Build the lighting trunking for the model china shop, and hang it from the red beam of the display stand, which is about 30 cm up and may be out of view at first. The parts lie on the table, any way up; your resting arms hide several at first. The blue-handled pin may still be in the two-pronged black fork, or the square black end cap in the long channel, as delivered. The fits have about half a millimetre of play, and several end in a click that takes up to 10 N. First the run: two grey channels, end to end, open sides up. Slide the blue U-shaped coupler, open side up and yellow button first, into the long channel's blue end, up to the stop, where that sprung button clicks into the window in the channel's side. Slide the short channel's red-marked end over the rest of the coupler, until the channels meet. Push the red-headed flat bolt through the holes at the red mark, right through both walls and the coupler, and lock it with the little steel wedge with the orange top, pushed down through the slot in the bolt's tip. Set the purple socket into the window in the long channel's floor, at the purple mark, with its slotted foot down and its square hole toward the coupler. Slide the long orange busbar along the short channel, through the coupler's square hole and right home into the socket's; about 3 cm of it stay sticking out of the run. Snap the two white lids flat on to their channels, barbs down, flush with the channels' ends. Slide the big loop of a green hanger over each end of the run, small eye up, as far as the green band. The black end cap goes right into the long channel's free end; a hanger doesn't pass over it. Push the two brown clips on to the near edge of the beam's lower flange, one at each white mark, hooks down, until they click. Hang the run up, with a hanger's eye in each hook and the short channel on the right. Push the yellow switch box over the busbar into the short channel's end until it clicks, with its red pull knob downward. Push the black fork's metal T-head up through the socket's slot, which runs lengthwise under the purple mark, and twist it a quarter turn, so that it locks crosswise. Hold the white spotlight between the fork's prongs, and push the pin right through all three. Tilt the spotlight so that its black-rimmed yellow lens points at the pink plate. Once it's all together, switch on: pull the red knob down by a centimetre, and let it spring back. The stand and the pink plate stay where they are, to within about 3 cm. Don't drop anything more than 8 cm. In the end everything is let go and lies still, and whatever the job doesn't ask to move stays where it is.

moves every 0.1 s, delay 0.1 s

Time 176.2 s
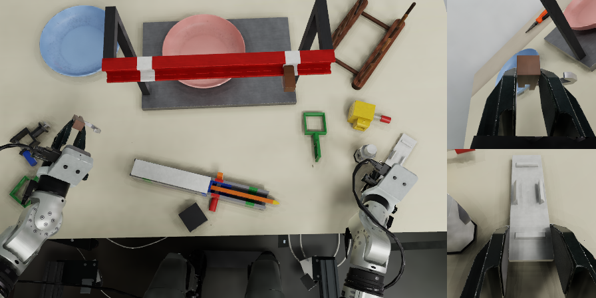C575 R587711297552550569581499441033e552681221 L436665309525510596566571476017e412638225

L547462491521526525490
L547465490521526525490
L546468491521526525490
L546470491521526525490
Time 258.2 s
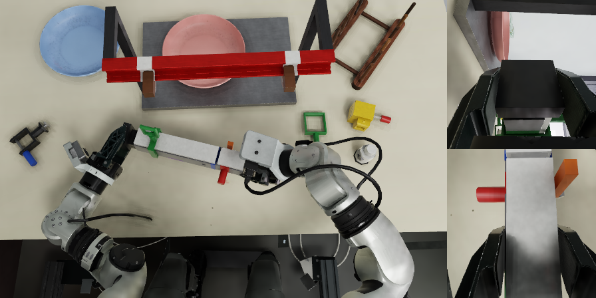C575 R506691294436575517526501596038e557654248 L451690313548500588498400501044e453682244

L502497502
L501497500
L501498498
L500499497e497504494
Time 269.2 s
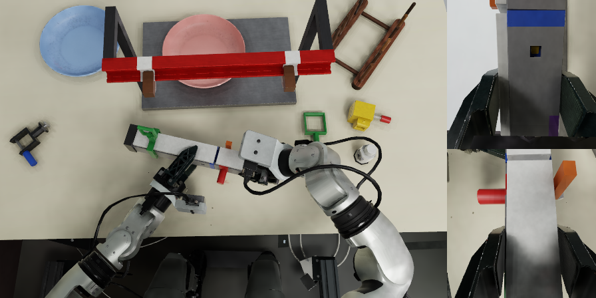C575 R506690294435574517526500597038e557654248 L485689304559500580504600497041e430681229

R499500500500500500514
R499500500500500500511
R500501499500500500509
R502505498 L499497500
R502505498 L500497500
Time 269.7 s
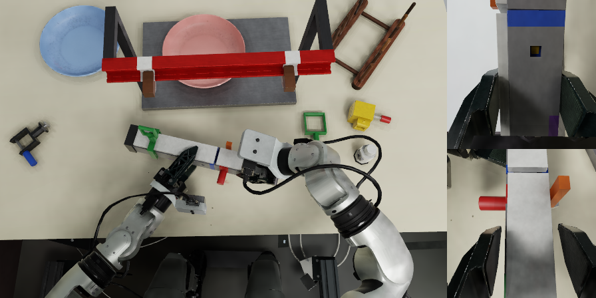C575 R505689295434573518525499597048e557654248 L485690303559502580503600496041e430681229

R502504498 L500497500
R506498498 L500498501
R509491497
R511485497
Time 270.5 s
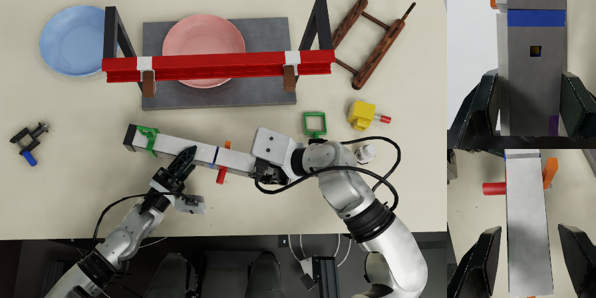C575 R513682294437575523534500594048e561650246 L483689304559500581503600498041e428680229

R537462514499537500500 L474501500
R541477516498542500500 L472501501
R543493516497544499500 L474500501
R543516517497544499500 L483500500
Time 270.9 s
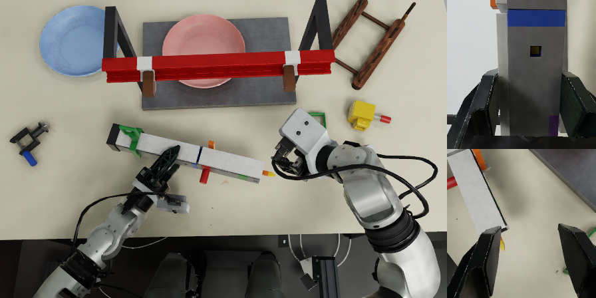C575 R526674300455576548573500568048e562650244 L475689304560500580503600498041e425677227

R544530516497544499500 L491501500
R543547514497542499500 L497501500
R539555514498540500500 L497501501
R534551514499534499500e492528489 L497501501
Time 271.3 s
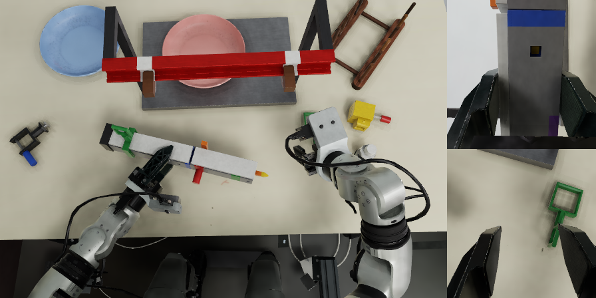C575 R539690305484579559597502524048e558661244 L473689304560500580503600498041e424676227

R533540514501529497500e497515491 L497501501
R519523508501516497500 L498501500
R505512503500506499500
R502502501
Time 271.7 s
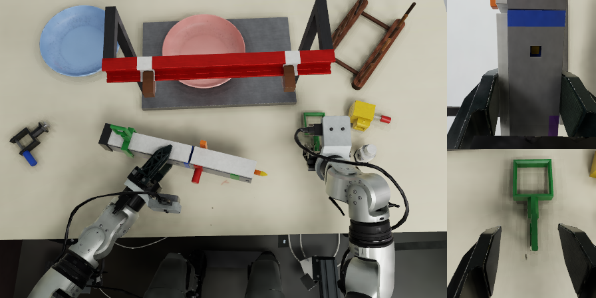C575 R547700308500578562600500500048e556667241 L473690304559500580503600497041e424676227

hold
hold
hold
hold
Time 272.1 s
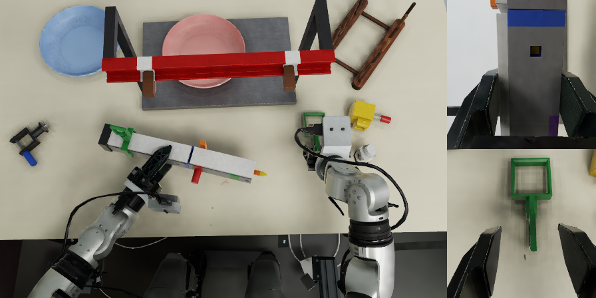C575 R547701308500579561600500500048e556667241 L473690304559500581503600497041e424676227

hold
hold
hold
R502511508
R502522515
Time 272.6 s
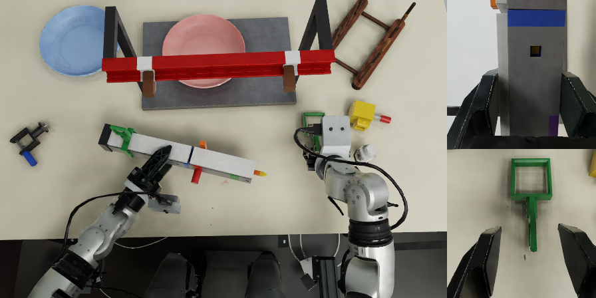C575 R547701309500579562600499500048e556667242 L473690304559500581503600497041e424676227

R503526516
R503525513
R501520510
R500516508
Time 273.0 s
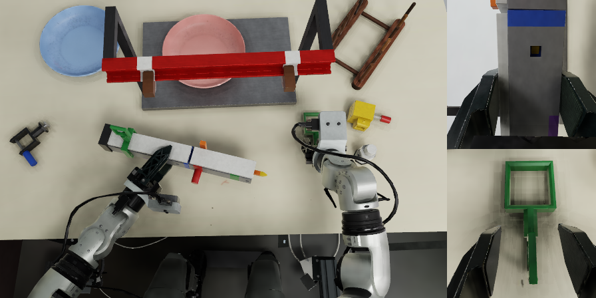C575 R548709314501579562600499500048e554666244 L473690304559500580503600497041e424676227

R500510504
R500506501
R499502500
hold
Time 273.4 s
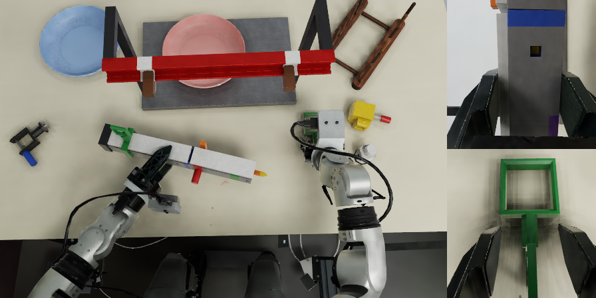C575 R548711315501579562600499500048e553666245 L473690304559500580503600497041e424676227

R498501500
R498501500
hold
R499500500499500500460
R499500500499500500460
R500501500499500500466
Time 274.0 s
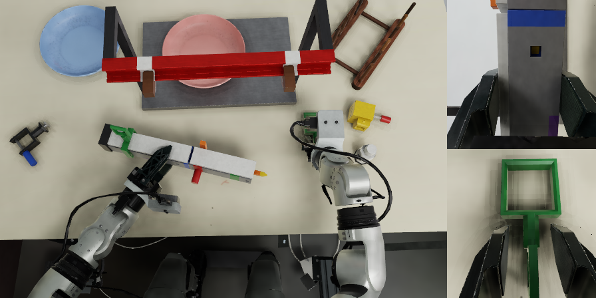C575 R548711315501579561600499500014e553666246 L473690304559500580503600497041e424676227

R500501499499500500485
R500501499499500500489
R500501499499500500489
R499501499499500500489
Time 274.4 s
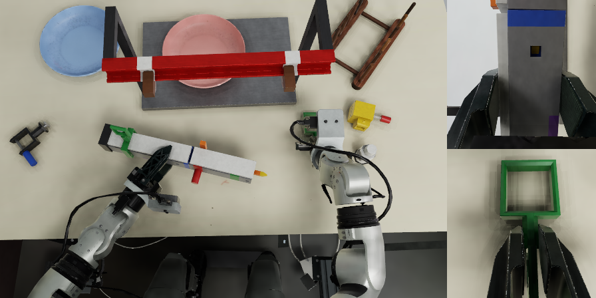C575 R548711315501579561600499500012e553666246 L473690304559500580503600497041e424676227

hold
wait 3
R500494499 L504496499501503500490
R500487499 L508493497502507500490
R506479499503501497490 L513488495503512500490
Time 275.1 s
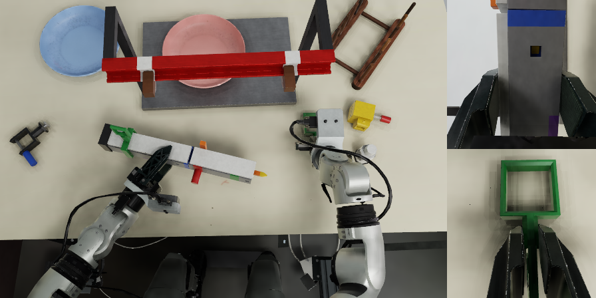C575 R547710314501581559600498500012e553666245 L473689303561500579503600498041e423675227

R513471501508503494490 L515486493503514500490
R526455500514505488490 L513484491503516501490
R535443497518507483490 L512483489503517501490
R544432496523509478490 L505482489502516501490
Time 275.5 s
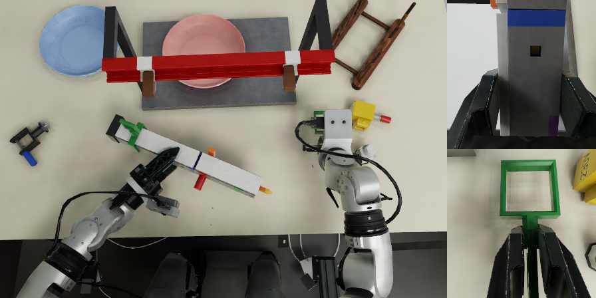C575 R556699313515573567599485494012e557665242 L478683300575498566501600502041e421672230

R546429495525510476490 L500483490501514500490
R547427494527510475490 L498489494500508499490
R549425494528510473490 L499493498500504498490
R541425490529509471490 L499496501
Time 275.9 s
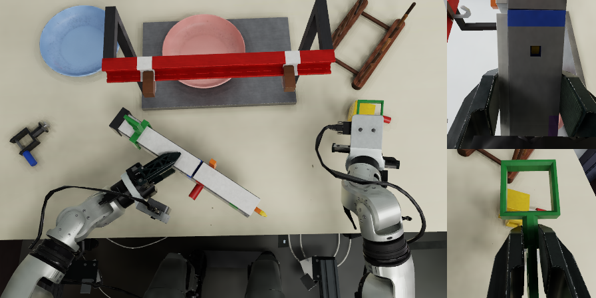C575 R572678310541545579589460477012e563664233 L479680297583499556500600502041e420668232

R532422486531507469490 L498496503
R515426481531502468490 L498497503
R506426478532500466490 L498497503
R493428476532497465490e508496471 L498497503
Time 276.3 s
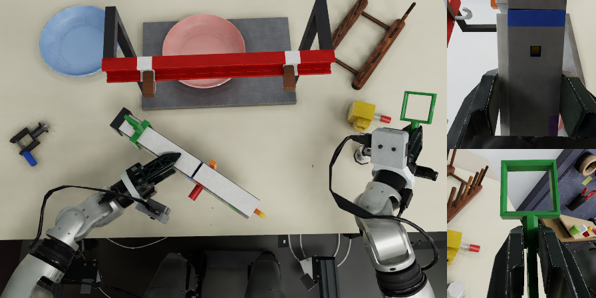C575 R580657304553502584568439459012e568661224 L479680297583498556501600502041e420668232

R486428474532495465490e506495474 L499498502
R477431471531494464490
R471434469530492463490
R462440468529490463490
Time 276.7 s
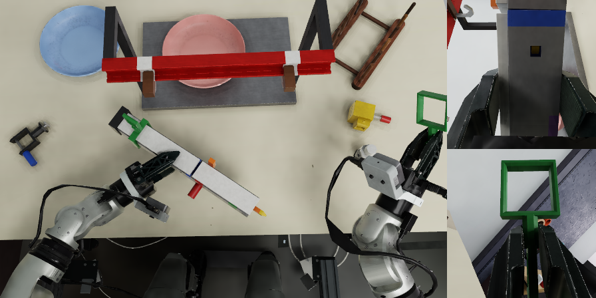C575 R575638295539456581544431442012e571658214 L478679298583498556501600503041e420668232

R457445466528488463490
R449452465525487463490
R444456464524486463490
R441463464522485462490
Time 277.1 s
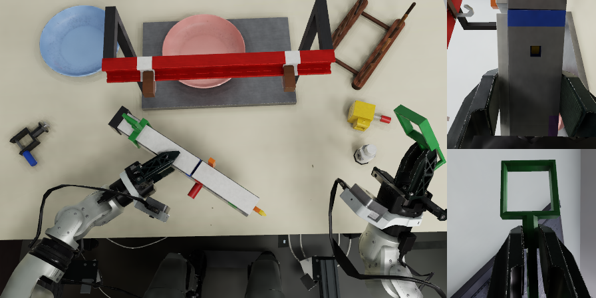C575 R559622285503427568523434428012e572652209 L478679298583498556501600503041e420668232

R441470464520485462490
R443480465518486461490e501487491
R445485466517486461490e500490491
R448494468515487459490
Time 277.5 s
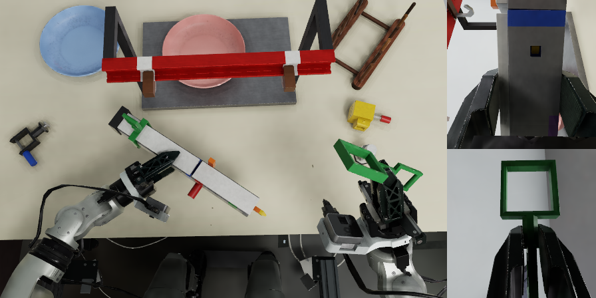C575 R540614274458423549509443418012e573646205 L478679298583498556501600503041e420668232

R452502471512488458490
R456509472511489458490
R459513473510490458490
R464521476508491458490
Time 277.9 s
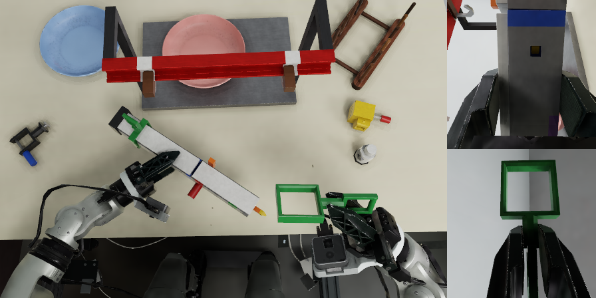C575 R523616264420449531495454411012e573643204 L478679298583498556501600503041e420668232

R468527479507492457490
R476539484504495457490
R483547487503497457490
R492558491501500457490
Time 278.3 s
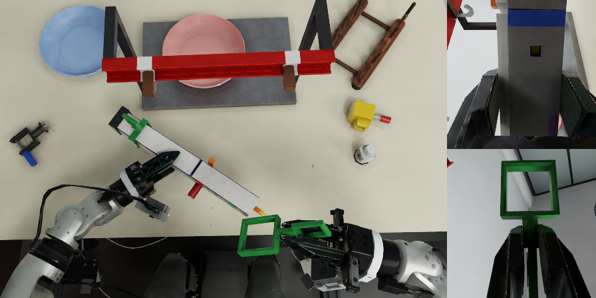C575 R513628257403493522482466408012e573640203 L478679298583498556501600503041e420668232

R497565494500501456490e500500501
R504571498499504456490e500500503
R508573501499505456490
R518574508499509458490
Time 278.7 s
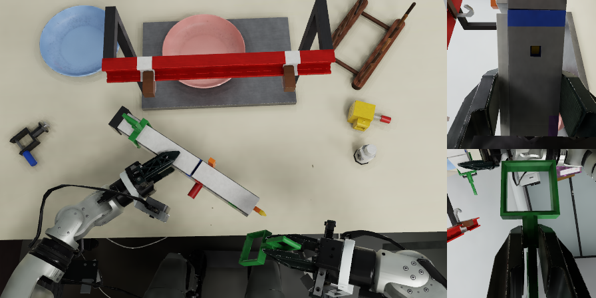C575 R512651255412542523467480408012e573639204 L478679298583498556501600503041e420668232

R525571514500511460490
R522552530502514472490
R515535542502514483490
R496516541502511494490
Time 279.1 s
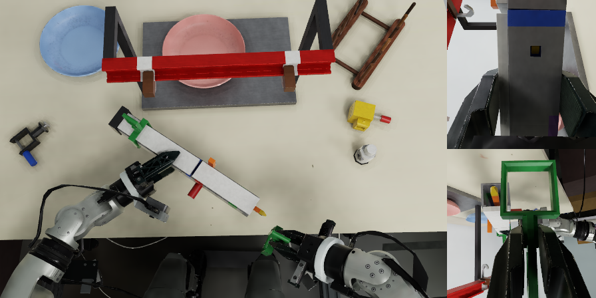C575 R517670262437570532453498412012e572633210 L478679298583498556501600503041e420668232

R482507535501508499490
R483501519499505502490
R494500511499504502490
R503499506499504502490
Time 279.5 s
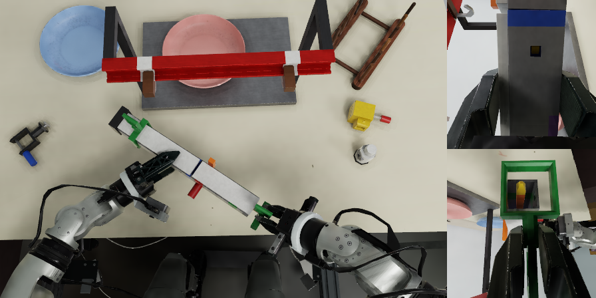C575 R512672270439571536449500414012e569626219 L478679298583498556501600503041e420668232

R504501503
R504501503
R503501503
R503500503
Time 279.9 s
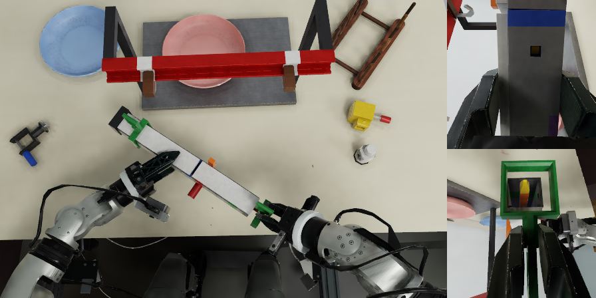C575 R513672271440571537447499415012e569626219 L478679298583498556501600503041e420668232

hold
hold
hold
hold
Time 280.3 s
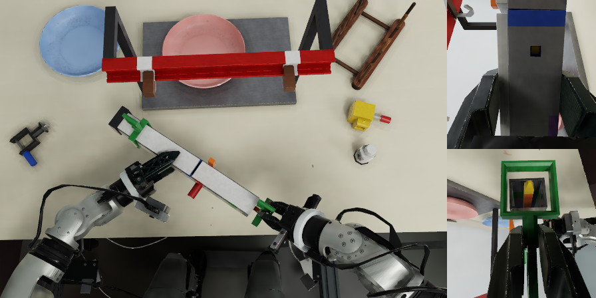C575 R513672271440571537447499415012e569625219 L478679298583498556501600503041e420668232

hold
R497501501501500500490
R495502503502501500490
R493502503
R493502502
R494501501
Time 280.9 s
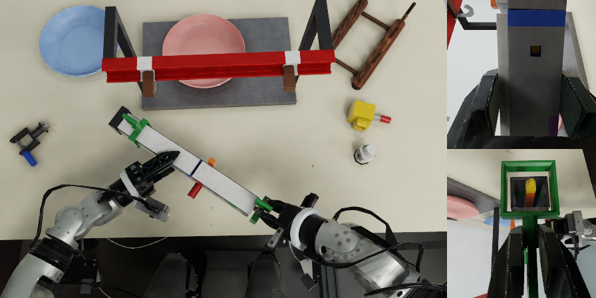C575 R512672272440570538446500416012e568625221 L478679298583497556501600503041e420668232

R495501501
R496500502
R496500503
R496500503
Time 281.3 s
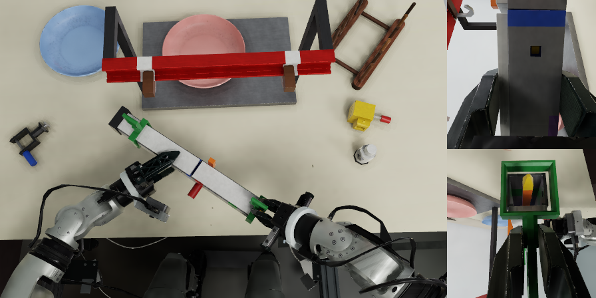C575 R510672273440571538446500416012e568624222 L478679298583497556501600503041e420668232

R496500503
R496500502
R495500503
R493500504
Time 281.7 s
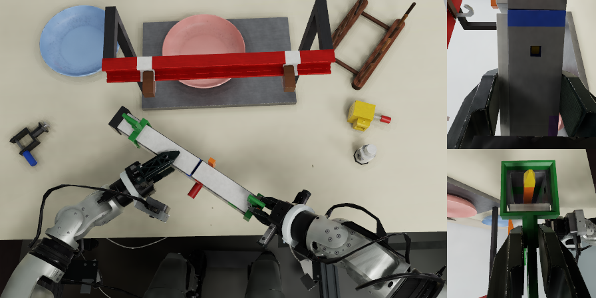C575 R509672274441571538446500416012e566622224 L478679298583498556501600503041e420668232

R493499505
R493499505
R493499505
R492498504
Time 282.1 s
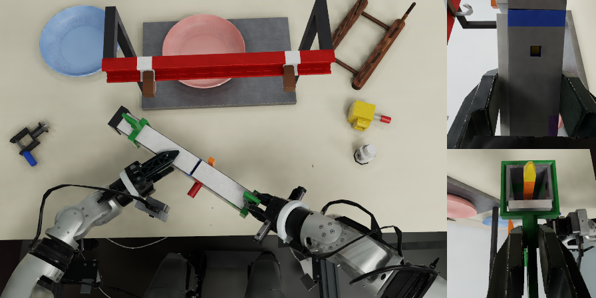C575 R507673275441571538446500416012e565621226 L478679298582498557501600503041e420668232

R492498504
R492498504
R493498505
R493498504
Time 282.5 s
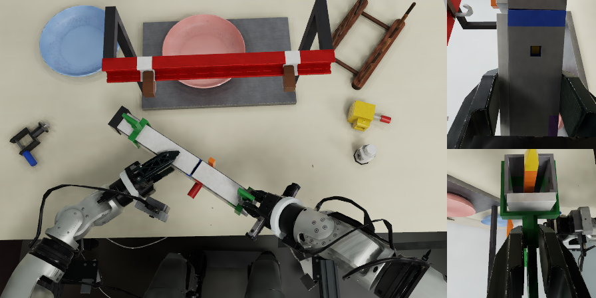C575 R505673277441571538446500416012e563620229 L478679298583498556501600503041e420668232

R493498504
R495498503e500504504
R496498502e502505503
R497498501
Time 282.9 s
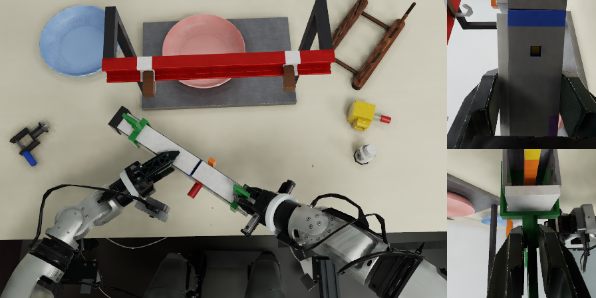C575 R503673278440571538445499417012e562620230 L478679298583498556500600502041e420668232

R498497501503498500490
R498498501
R498498501
hold
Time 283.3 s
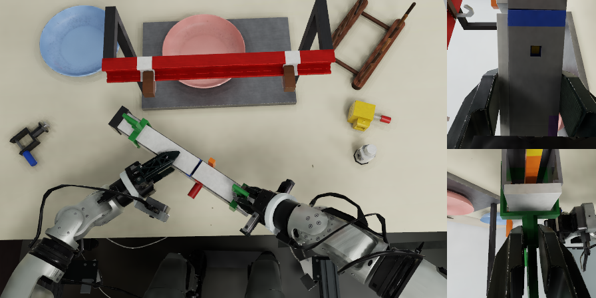C575 R503672278440570539446500416012e563621231 L478679298583497556501600503041e420668232

hold
hold
R500500500500500500540
R500500500500500500540
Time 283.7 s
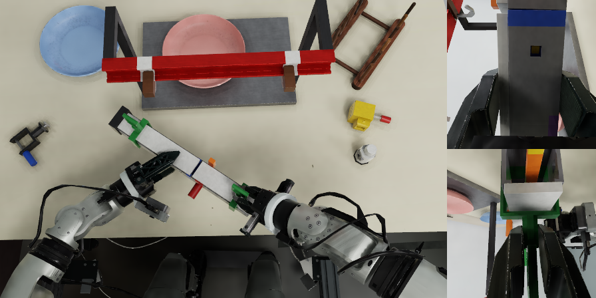C575 R503672278440570539446501416019e563621231 L479679298583497556501600503041e420668232

R501500500500500500540
R501500500500500500540
R500500499500500500530
R500501500500500500516
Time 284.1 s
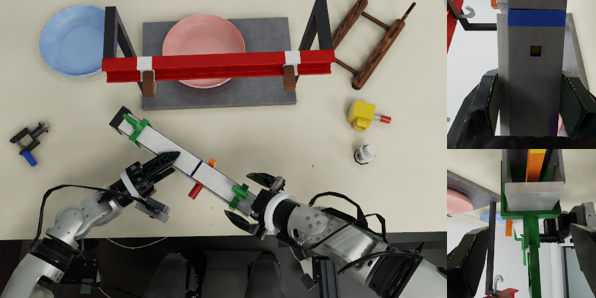C575 R503672278440570539447501415080e563621231 L479679298583497556502600503041e420668232

hold
hold
hold
hold
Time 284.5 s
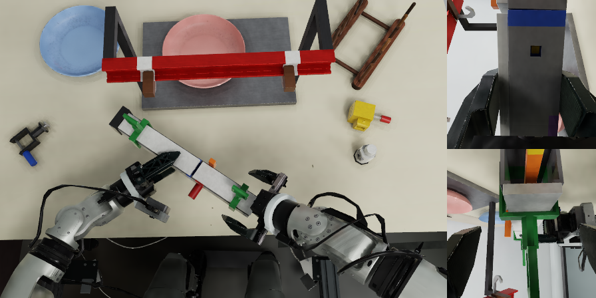C575 R502672278439570538447501415082e563621230 L479679298583497556501600503041e420668232

R504494498
R508489496
R510485494
R508486492499500500500
R510477496500502506500
